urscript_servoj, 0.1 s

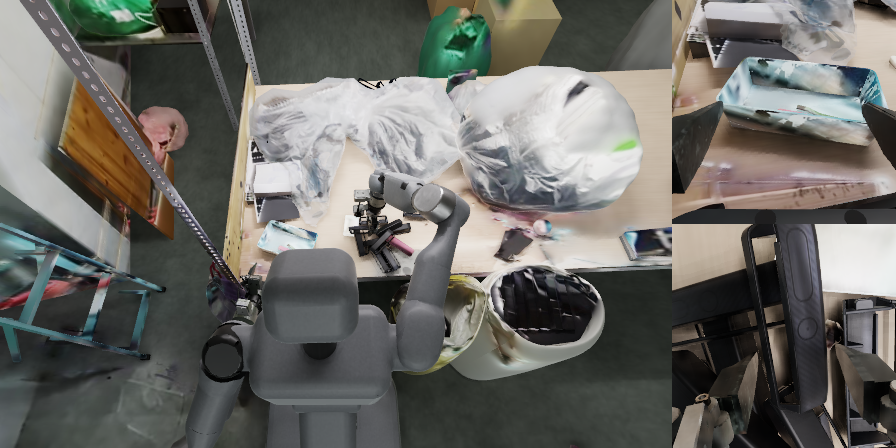R joints 42 70 -116 65 59 -13 -51, 563 -162 38, -6 10 -99, 100 7 -5, 55. L joints 113 -69 -34 -133 -16 3 -1, 362 219 135, 95 -16 -27, -16 -99 1, 88. Camera -177 -49 1339, 51 2 -86, 0 -100 -2
servoj([0.7405, 1.2274, -2.0232, 1.1357, 1.0359, -0.2293, -0.8976]) # right
rq_move(95) # right
servoj([1.9676, -1.2009, -0.5954, -2.3208, -0.2718, 0.0527, -0.0181]) # left
rq_move(0) # left

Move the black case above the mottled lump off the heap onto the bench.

servoj([0.7345, 1.2281, -2.0188, 1.1294, 1.0329, -0.2283, -0.8989]) # right
rq_move(216) # right
